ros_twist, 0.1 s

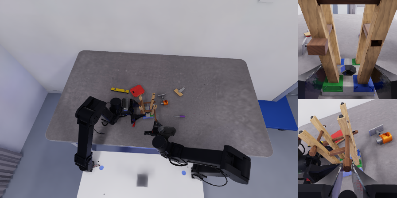R 232 -65 129, 91 27 -30, 14 -91 -39, 12. L 345 16 44, 15 -98 -13, -99 -15 1, 61. Camera -108 -41 973, 50 3 -86, 5 -100 0

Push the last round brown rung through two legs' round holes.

right_twist: {linear: {x: 0.027, y: 0.003, z: -0.004}, angular: {x: 0.00, y: 0.00, z: 0.00}}
right_gripper: {position: 0.000}
left_twist: {linear: {x: 0.000, y: 0.000, z: 0.000}, angular: {x: 0.00, y: 0.00, z: 0.00}}
left_gripper: {position: 0.020}
